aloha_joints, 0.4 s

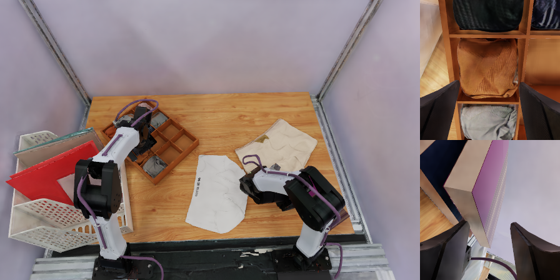R joints 35 105 49 -72 56 40, 190 -331 78, 20 -88 -44, 15 -42 90, 50. L joints -9 113 86 -46 -23 -51, 418 277 71, 32 33 -89, 71 -70 -1, 65. Camera -90 32 979, 52 -4 -85, -4 -100 2
[-0.164, 1.972, 1.496, -0.798, -0.396, -0.888, 0.74, 0.612, 1.839, 0.861, -1.255, 0.971, 0.705, 0.57]

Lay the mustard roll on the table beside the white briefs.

[-0.163, 1.972, 1.496, -0.795, -0.396, -0.885, 0.74, 0.769, 1.710, 0.889, -1.389, 0.887, 0.754, 0.57]
